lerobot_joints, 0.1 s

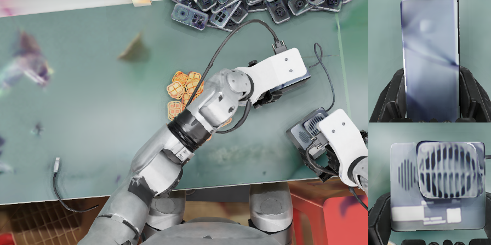R joints 14 -69 14 -23 49 32 15, 211 -214 35, 47 34 -81, 59 -81 0, 77. L joints -56 -7 -37 40 -2 53 -33, 322 -128 37, 24 -58 -78, -92 -40 1, 44. Camera 150 1 849, 11 6 -99, 1 -100 -5
{"right_j1.pos": 14.0, "right_j2.pos": -69.3, "right_j3.pos": 14.5, "right_j4.pos": -22.7, "right_j5.pos": 48.6, "right_j6.pos": 32.2, "right_j7.pos": 15.1, "right_grip.pos": 92, "left_j1.pos": -56.1, "left_j2.pos": -7.4, "left_j3.pos": -37.2, "left_j4.pos": 39.8, "left_j5.pos": -2.5, "left_j6.pos": 52.7, "left_j7.pos": -32.9, "left_grip.pos": 53}

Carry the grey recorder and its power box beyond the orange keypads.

{"right_j1.pos": 14.7, "right_j2.pos": -69.6, "right_j3.pos": 14.7, "right_j4.pos": -22.1, "right_j5.pos": 48.0, "right_j6.pos": 31.8, "right_j7.pos": 15.2, "right_grip.pos": 42, "left_j1.pos": -55.7, "left_j2.pos": -8.8, "left_j3.pos": -38.7, "left_j4.pos": 39.4, "left_j5.pos": -1.7, "left_j6.pos": 52.8, "left_j7.pos": -32.8, "left_grip.pos": 0}
